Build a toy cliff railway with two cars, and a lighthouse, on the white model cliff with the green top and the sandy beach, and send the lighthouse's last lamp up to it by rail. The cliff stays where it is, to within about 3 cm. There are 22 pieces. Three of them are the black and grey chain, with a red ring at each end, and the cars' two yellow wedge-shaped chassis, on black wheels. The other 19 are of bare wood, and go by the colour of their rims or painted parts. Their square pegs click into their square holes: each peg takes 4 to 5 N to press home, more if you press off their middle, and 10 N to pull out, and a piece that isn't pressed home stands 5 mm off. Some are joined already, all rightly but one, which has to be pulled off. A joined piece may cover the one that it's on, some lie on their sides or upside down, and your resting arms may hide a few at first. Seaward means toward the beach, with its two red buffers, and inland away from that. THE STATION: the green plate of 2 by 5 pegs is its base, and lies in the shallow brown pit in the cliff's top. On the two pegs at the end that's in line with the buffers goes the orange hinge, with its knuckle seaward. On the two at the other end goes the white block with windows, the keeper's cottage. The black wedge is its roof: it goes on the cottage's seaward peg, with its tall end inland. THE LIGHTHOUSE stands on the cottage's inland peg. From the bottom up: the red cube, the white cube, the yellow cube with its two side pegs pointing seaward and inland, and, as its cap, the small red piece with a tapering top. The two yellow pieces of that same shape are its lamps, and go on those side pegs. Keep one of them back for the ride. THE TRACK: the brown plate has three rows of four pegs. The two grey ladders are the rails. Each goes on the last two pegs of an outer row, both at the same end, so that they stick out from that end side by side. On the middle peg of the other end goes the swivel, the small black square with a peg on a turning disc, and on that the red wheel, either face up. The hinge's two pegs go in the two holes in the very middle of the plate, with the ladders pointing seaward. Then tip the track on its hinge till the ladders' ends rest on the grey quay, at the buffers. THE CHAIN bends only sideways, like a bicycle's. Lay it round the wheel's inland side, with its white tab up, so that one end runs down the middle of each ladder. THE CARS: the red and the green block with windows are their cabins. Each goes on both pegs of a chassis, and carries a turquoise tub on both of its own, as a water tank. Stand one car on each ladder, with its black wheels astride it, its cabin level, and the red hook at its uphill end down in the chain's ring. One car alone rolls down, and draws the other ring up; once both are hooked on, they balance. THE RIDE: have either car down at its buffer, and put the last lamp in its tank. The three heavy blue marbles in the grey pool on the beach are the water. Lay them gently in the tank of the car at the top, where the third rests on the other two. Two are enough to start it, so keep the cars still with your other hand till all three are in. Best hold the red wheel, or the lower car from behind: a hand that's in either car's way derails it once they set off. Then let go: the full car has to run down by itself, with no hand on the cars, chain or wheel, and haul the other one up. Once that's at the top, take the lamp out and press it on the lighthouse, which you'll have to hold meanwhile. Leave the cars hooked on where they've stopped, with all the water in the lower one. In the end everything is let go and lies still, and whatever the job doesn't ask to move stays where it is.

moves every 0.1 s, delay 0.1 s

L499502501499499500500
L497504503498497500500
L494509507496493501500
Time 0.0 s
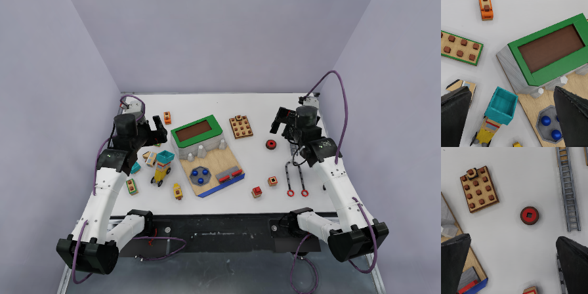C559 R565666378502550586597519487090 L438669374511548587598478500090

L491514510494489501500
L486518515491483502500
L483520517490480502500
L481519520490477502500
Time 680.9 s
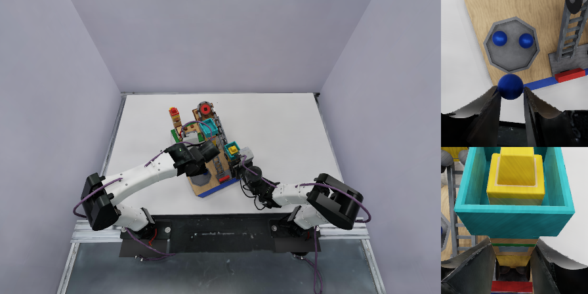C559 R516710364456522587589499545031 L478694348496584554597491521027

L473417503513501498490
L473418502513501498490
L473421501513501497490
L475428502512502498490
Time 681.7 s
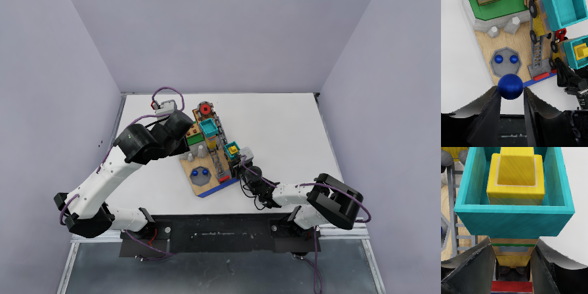C559 R516710364456522587589499545031 L469654352507571570597478513026

L524496534502516508490
L529498535502517506490
L533494537504518504490
L534490538506518502490
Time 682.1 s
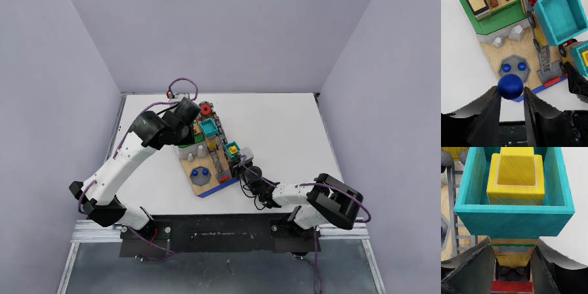C559 R516710364456522587589499545031 L473658361505575565600492502026

L533488536507517501490
L527487529507514499490
L524486525507513498490
L520484522507511497490
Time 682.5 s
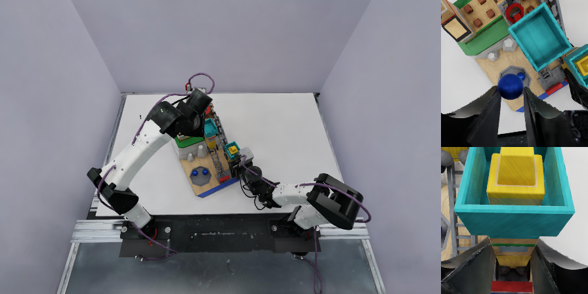C559 R516710364456522587589499545031 L480661370509577563599499487026

L519482520508509497490
L518482519508508497490
L517483516507507496490
L515482515507506496490
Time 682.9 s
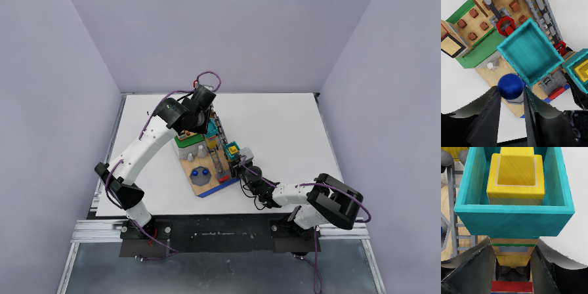C559 R516710364456522587589499545031 L483662374512577563598502479026

L513481512507504495490
L512481512507503495490
L512481512507503495490
L513481513507504495490
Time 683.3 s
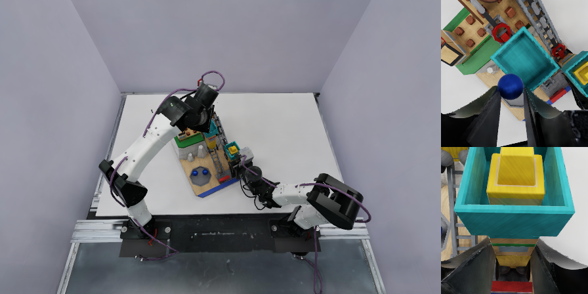C559 R516710364456522587589499545031 L485663376513577562597503475026

L512481512506503494490
L510481510506503494490
L509480507506502494490
L508479506507501494490
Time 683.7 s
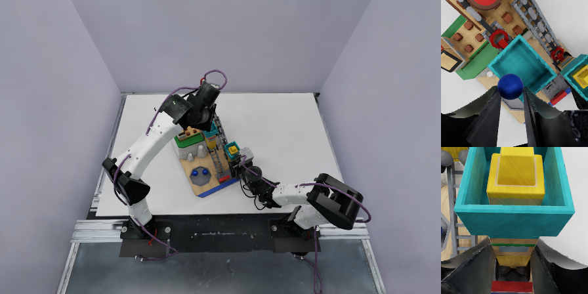C559 R516710364456522587589499545031 L486664378514577562596504473026

L508479505507501493490
L508480505506501493490
L508480505506501493490
L508480505506501494490
L507480505506500494490
